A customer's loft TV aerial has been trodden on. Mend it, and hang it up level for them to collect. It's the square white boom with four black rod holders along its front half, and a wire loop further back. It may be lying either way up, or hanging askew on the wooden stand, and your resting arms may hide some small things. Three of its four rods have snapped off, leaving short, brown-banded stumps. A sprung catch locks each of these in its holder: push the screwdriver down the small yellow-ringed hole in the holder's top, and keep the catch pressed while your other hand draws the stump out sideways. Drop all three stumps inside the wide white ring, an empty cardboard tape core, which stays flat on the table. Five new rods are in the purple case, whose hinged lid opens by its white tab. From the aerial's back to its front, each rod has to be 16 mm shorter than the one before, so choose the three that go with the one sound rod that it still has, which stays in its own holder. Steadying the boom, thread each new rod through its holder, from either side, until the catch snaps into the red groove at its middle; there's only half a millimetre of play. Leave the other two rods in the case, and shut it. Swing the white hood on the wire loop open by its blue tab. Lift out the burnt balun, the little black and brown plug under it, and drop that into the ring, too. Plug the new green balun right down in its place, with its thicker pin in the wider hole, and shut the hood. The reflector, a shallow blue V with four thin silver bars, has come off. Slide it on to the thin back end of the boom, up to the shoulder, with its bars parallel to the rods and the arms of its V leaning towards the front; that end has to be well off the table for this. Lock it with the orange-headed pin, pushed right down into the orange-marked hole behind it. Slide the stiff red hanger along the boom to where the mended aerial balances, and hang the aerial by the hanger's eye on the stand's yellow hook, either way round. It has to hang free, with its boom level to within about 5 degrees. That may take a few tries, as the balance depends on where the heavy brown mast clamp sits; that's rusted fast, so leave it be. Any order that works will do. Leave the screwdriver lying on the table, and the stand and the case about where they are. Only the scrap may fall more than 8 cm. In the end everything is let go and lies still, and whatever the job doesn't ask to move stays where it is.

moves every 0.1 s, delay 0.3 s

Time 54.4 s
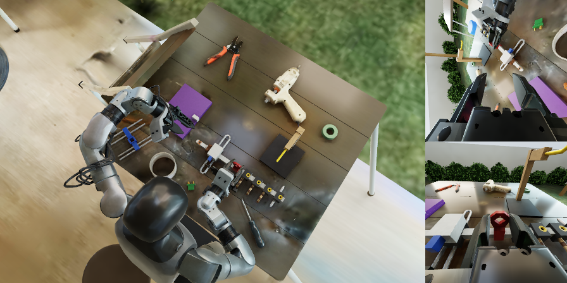C573 R518793319558518579581498441030e517782244 L478765338568567470429570495047e416738323

R500505501
R501502500
hold
hold
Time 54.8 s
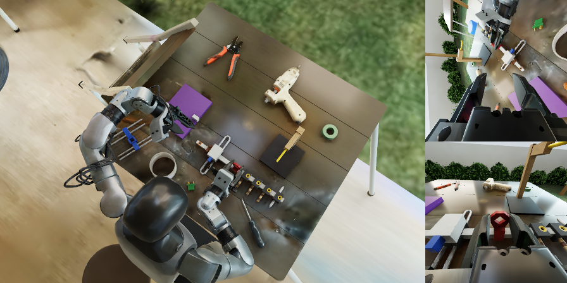C573 R518795319558518579581499441030e516783243 L478765338568567470429570495047e416738323

L500499500e500500500
L498499501e499499500
L497499502501499501500e499498499
L494500504502498502500e497497498
L492502505502497503500e496496498
L490503506503497505500e496496498
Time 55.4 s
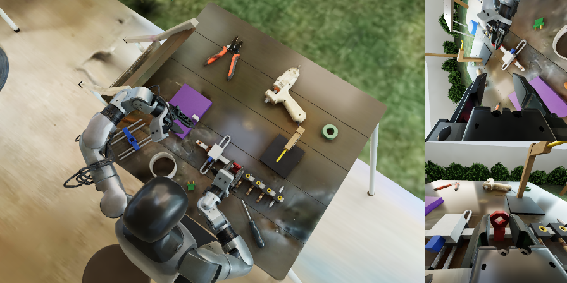C573 R518796319558518580581499441030e516783243 L478764338568567470429570495047e416737323

L489503508503496505500e496495497
L486504509504496506500e495495496
L484504510504495506500e493495496
L481505511504494506500e492495495
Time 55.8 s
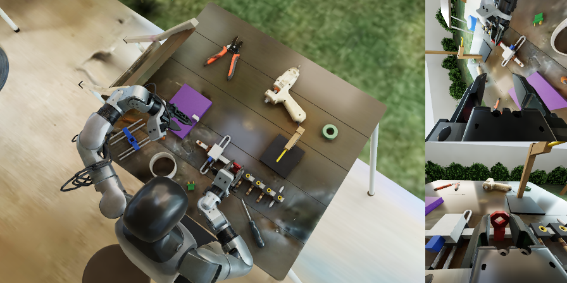C573 R518796319558518580581499441030e516783243 L476762340568569476428570496047e415736322

L480505511503493506500e491496494
L479506511503493507500e491497494
L478507511502492506500e490498494
L477507510502492506500e490498493
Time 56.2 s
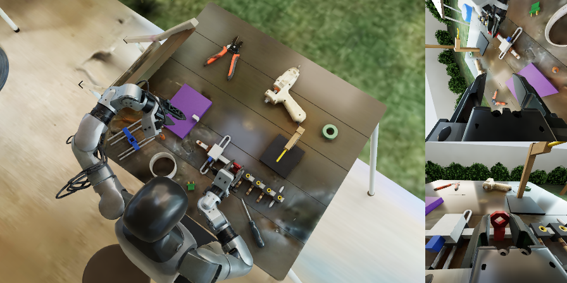C573 R518796319558518580581499441030e516783243 L471761345567572485426568496047e412734320

L476509510501492505500e489500493
L475512509499492505500e489502494
L475514508498492505500e489504494
L478512507499492503500e489505494
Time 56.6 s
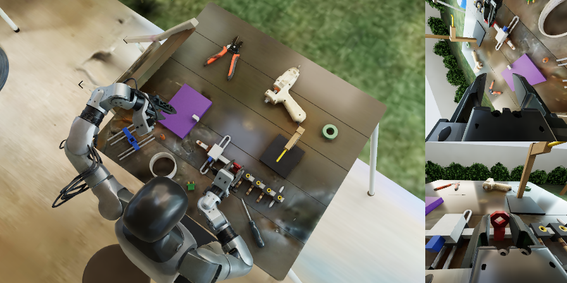C573 R518796319558518580581499441030e516783243 L463759349567574496426567492047e408733318

L480514506498493502500e490506495
L484516504497494502500e492508496
L488516502496495500500e493510498
L492518500495497499500e494514499
